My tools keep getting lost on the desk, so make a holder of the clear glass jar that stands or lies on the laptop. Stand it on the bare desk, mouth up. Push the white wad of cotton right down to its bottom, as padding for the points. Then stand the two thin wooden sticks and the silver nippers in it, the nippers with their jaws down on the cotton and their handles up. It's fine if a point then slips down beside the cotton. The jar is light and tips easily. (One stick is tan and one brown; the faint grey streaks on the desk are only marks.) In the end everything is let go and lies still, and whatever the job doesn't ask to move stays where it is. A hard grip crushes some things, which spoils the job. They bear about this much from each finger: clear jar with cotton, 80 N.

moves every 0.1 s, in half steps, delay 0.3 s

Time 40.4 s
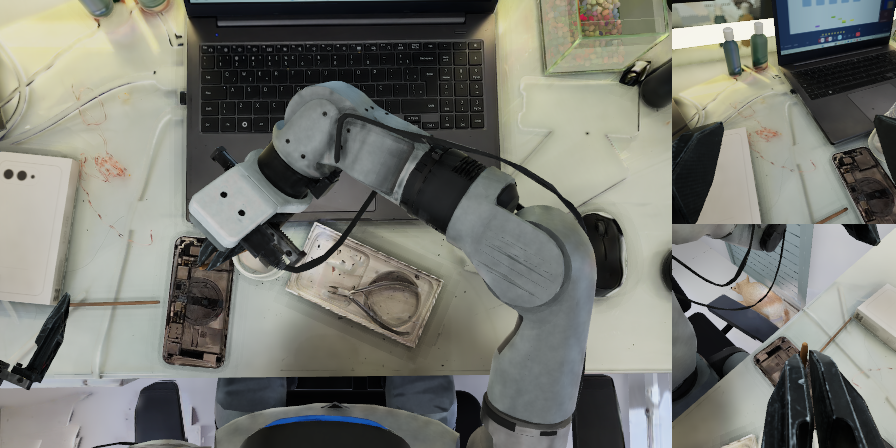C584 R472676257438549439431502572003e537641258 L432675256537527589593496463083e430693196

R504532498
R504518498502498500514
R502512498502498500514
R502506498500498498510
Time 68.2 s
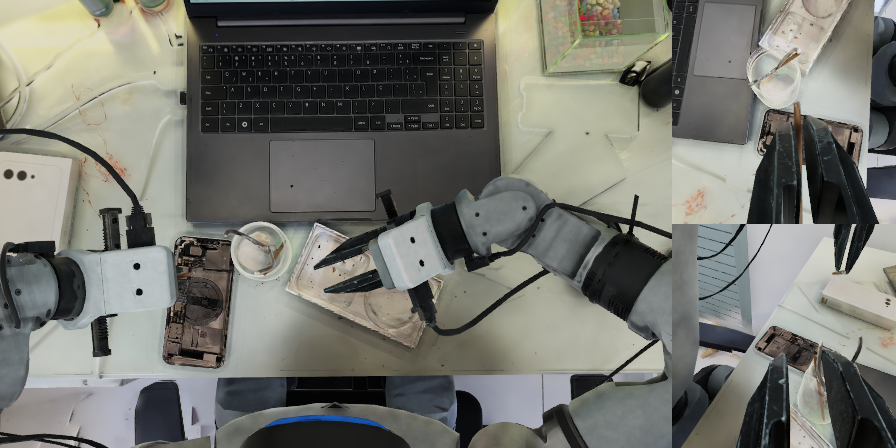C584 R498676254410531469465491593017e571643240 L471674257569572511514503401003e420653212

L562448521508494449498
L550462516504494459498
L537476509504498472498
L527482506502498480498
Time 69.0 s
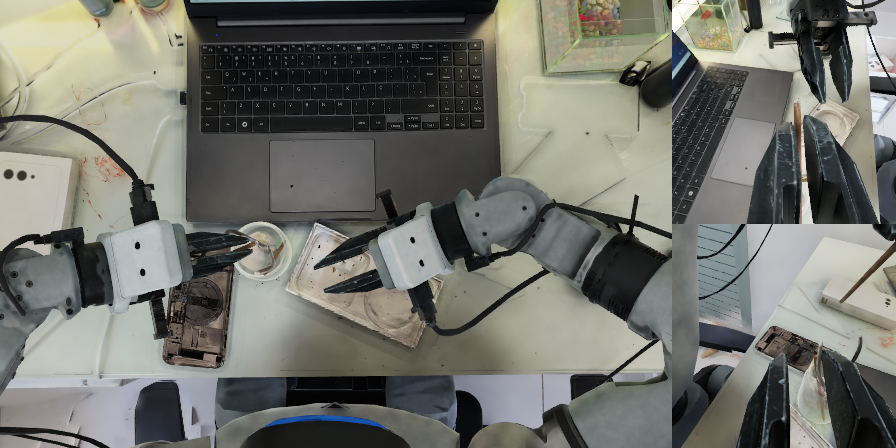C584 R498676254410531469465491593017e571643240 L485664262590538520521501402003e421652213

L516490503503500488498
L514492503501500488498
L514492503501500488498
L512492503501500490498
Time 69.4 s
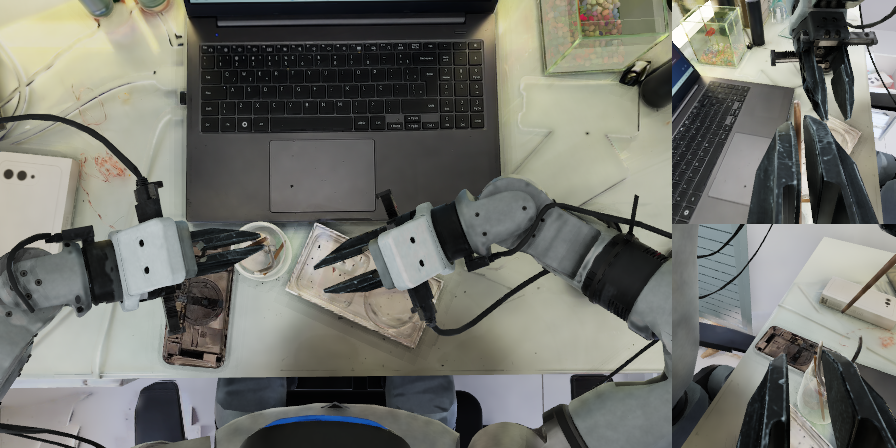C584 R498676254410531469465491593017e571643240 L488663263592532521522501402003e421652213

L512492503503500490498
L512492505503500490498
L514492503503500488498
L514490503501500488498
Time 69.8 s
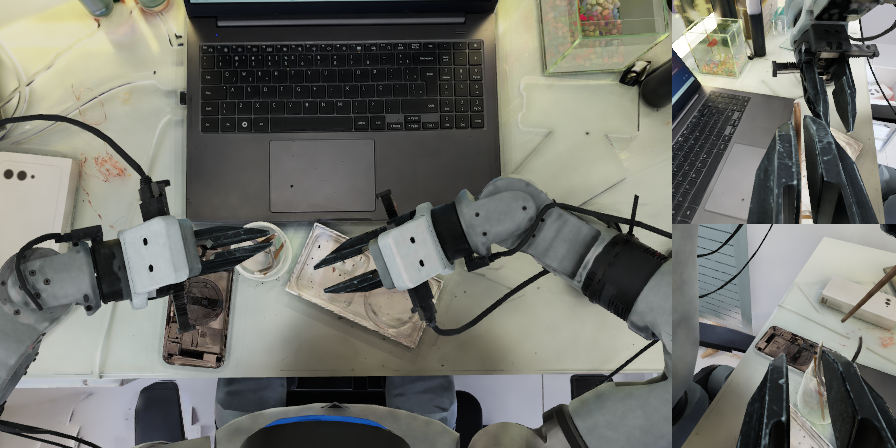C584 R498676254410531469465491593017e571643240 L489662263593528522523500403003e421652213

L512490503501500490498
L512492505501500490498
L512492503503498490498
L510492501501500492498
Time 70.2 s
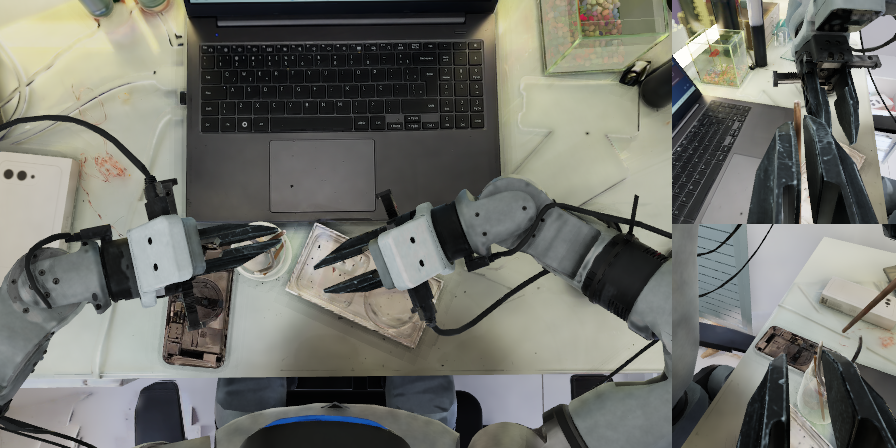C584 R498676254410531469465491593017e571643240 L491662264595522523524500403003e421652214

L506492499501500494498
L502494502
L502494502
L502494502
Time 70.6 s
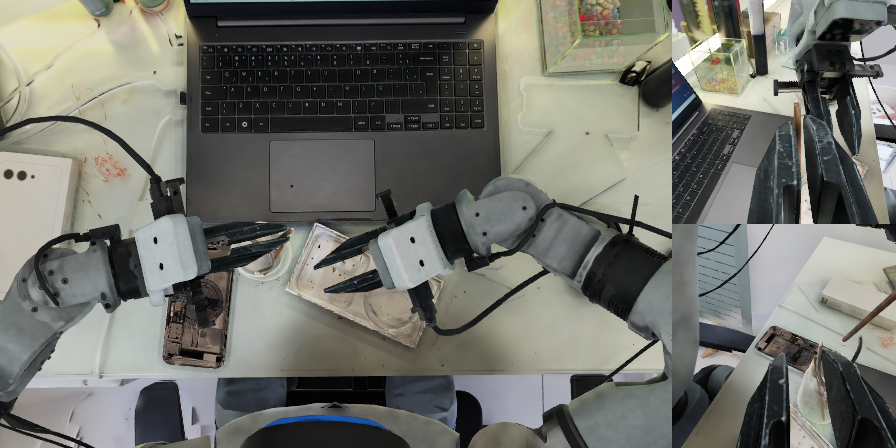C584 R498676254410531469465491593017e571643240 L492662264595519523524499403003e421652214

L502494500
L500494500
L500496500
hold
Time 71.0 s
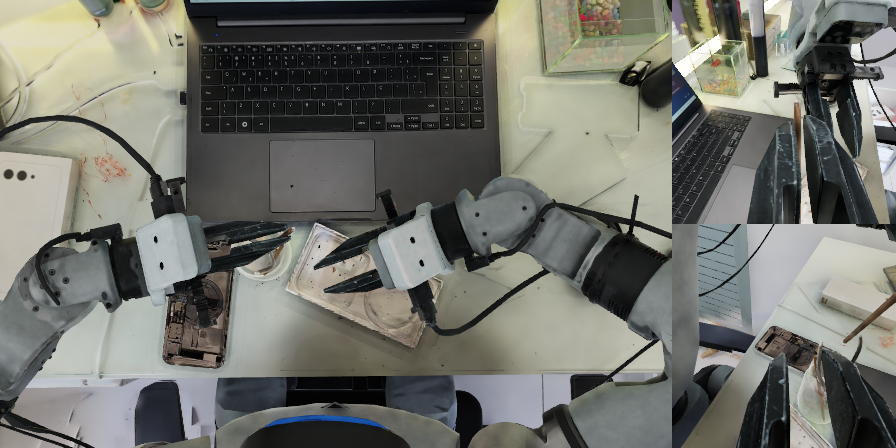C584 R498676254410531469465491593017e571643240 L493662264595519524524499403003e421652214

hold
L490502505
L483506512
L483520510
L486532505
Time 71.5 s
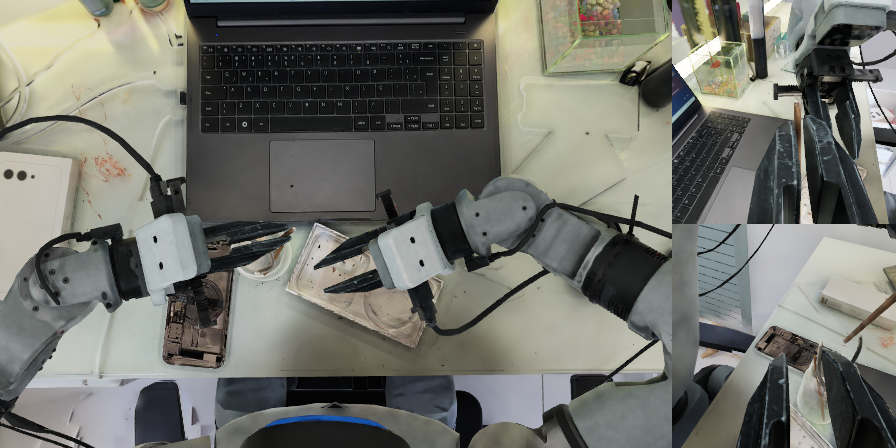C584 R498676254410531469465491593017e571643240 L493661264596518524524499403003e421652214

L492536499
L496536496
L498524496
L498526496
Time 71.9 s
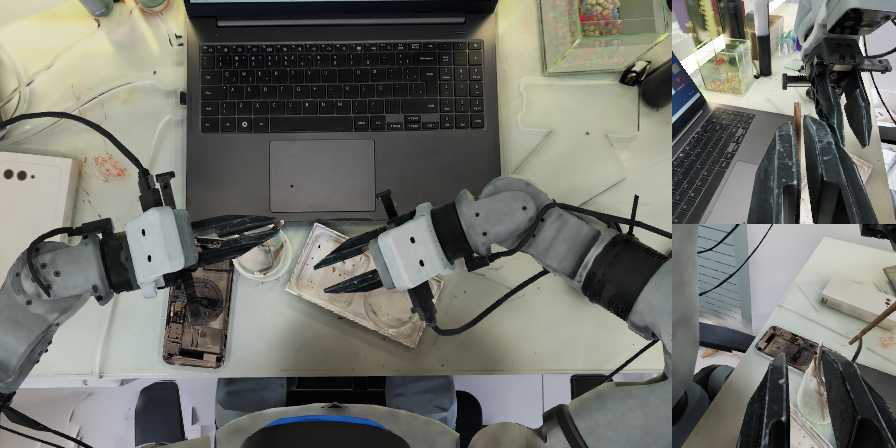C584 R498676254410531469465491593017e571643240 L490665266595517525525499403003e421653214

L498530496
L497536494
L497536494
L498526496
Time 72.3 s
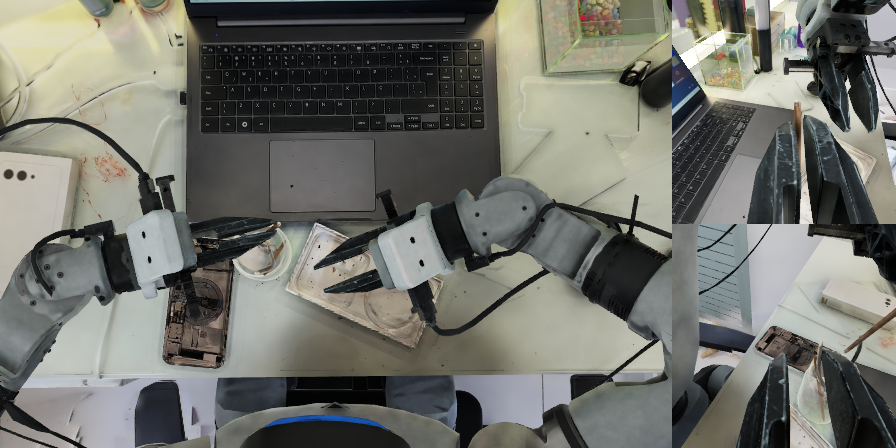C584 R498676254410531469465491593017e571643240 L489669266595517524525499403003e421653214

L498526496
L496528496
L496536496
L496536496
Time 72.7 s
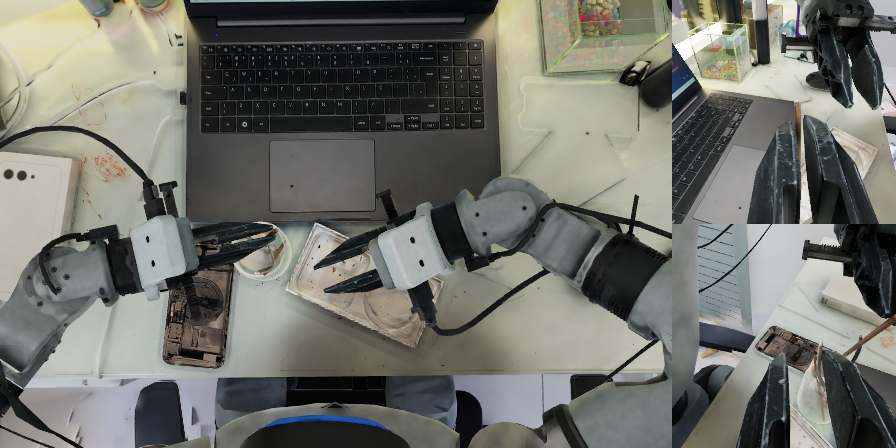C584 R498676254410531469465491593017e571643240 L489674265596517524524499403003e421653215

L498524496
L498524496
L498528496
L497530494
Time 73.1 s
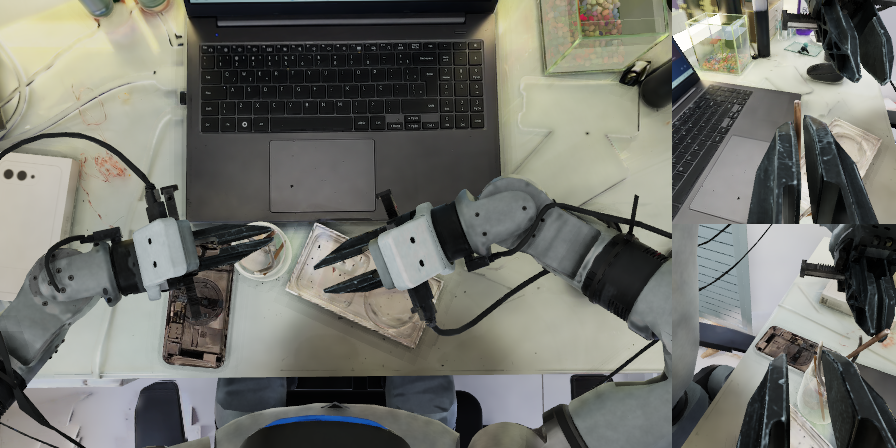C584 R498676254410531469465491593017e571643240 L488679265596517524524499403003e421653217

L497524494
L497520494
L499514494502500500514
L500508496502500500514
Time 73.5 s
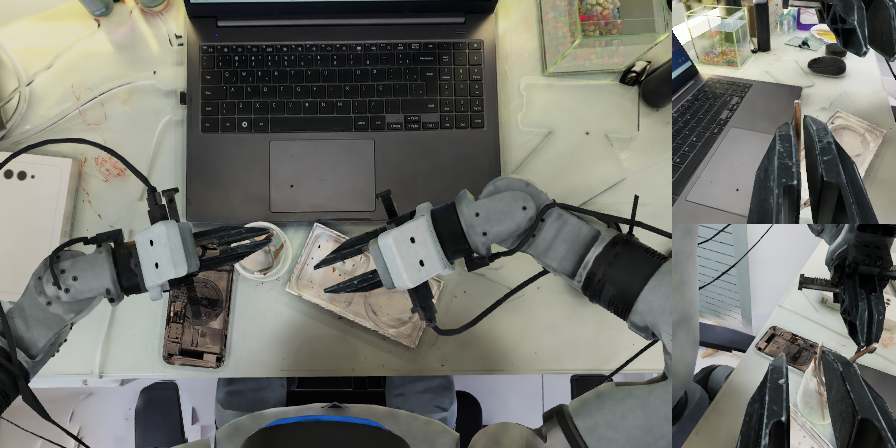C584 R498676254410531469465491593017e571643240 L487683265595517524525499403003e421653219

L502504496500502500510
L502504496
L501504494
L501502494
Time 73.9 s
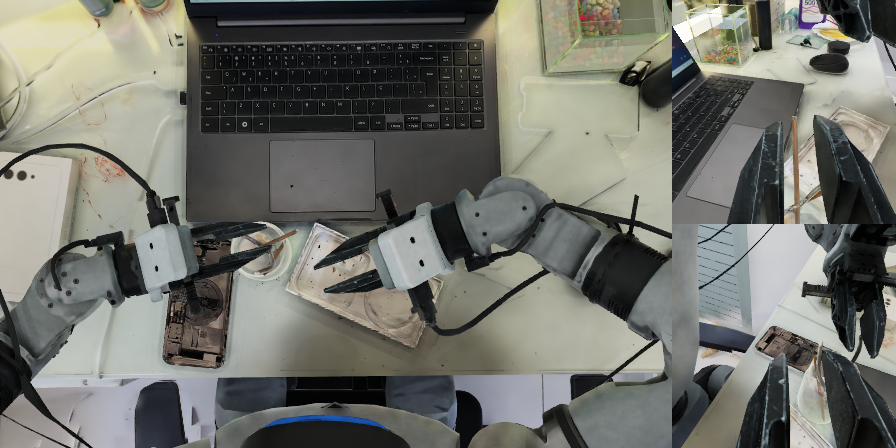C584 R498676254410531469465491593017e571643240 L487685265595517525525500403015e422653220

L502504496
L485486493
L471468490
L447436487
L436416480
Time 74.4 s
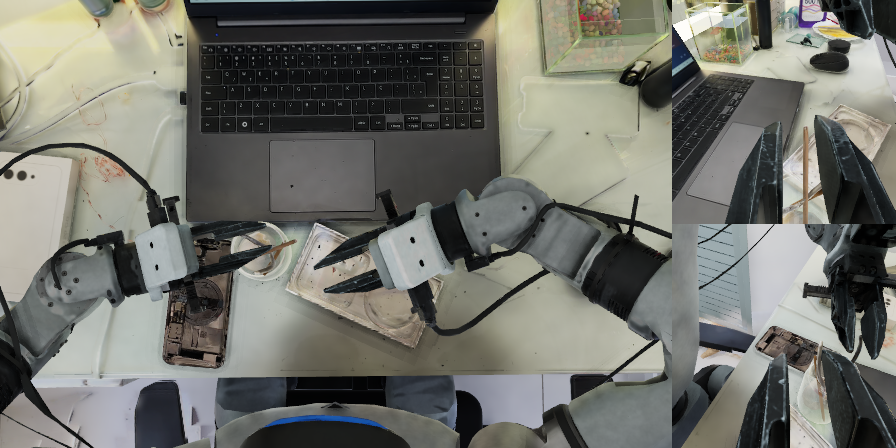C584 R498676254410531469465491593017e571643240 L486685265595518524525500403015e421654217

L454440484
L483472489
L500492498
L500494502
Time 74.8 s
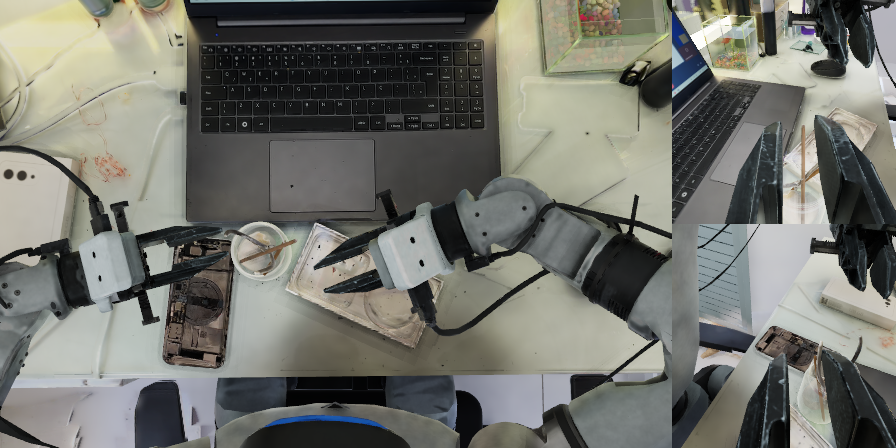C584 R498676254410531469465491593017e571643240 L476673262595517525525500403015e420656207

L500494502
L500494502
L500496502
hold
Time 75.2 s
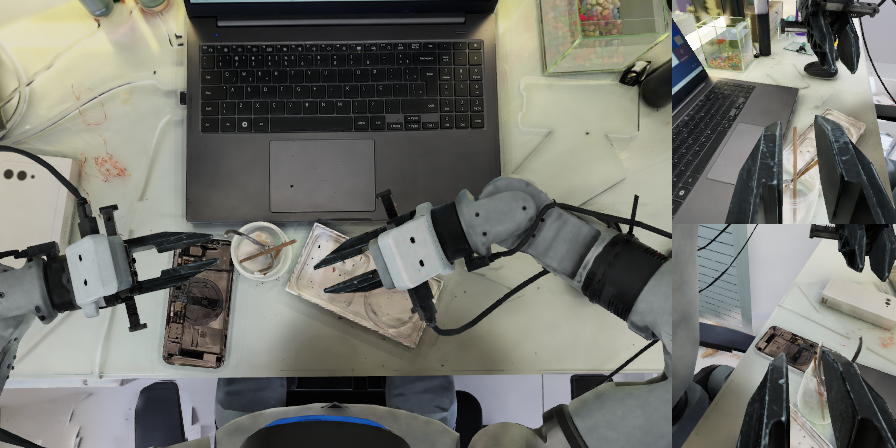C584 R498676254410531469465491593017e571643240 L476673262596518524524499403015e420656205

hold
hold
hold
hold
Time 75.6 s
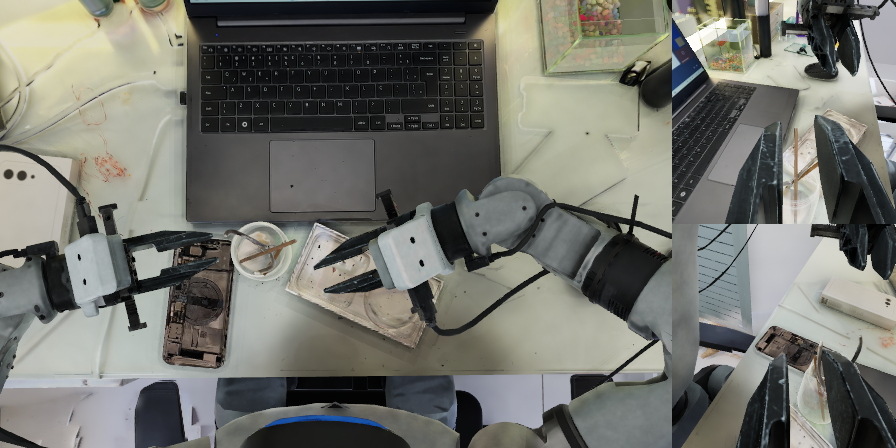C584 R498676254410531469465491593017e571643240 L476673262596517524525499403015e420656205

hold
hold
hold
hold
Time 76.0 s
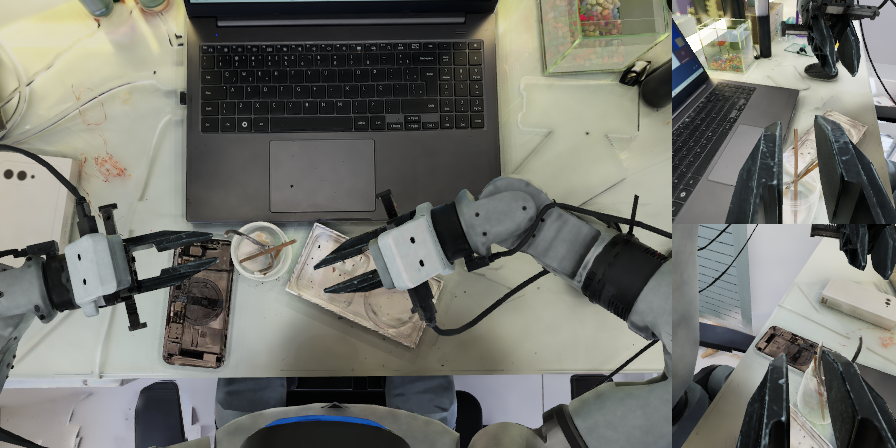C584 R498676254410531469465491593017e571643240 L476673262596517524524500403015e420656205

hold
hold
hold
hold
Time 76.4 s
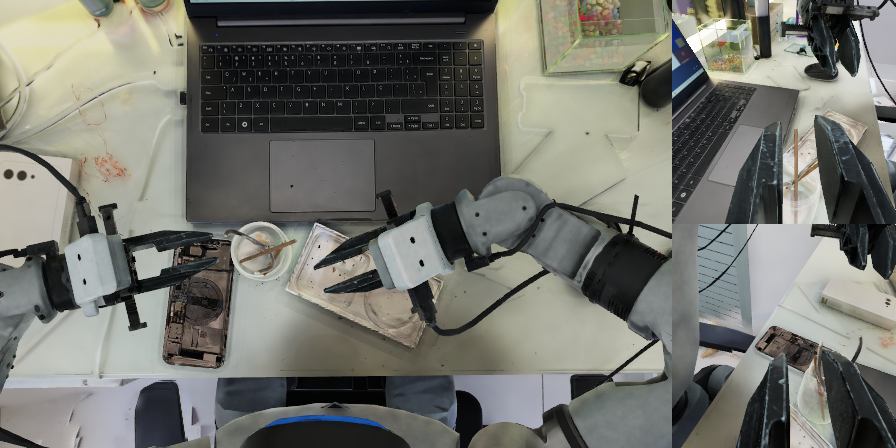C584 R498676254410531469465491593017e571643240 L476672262596517524524500403015e420656205

done
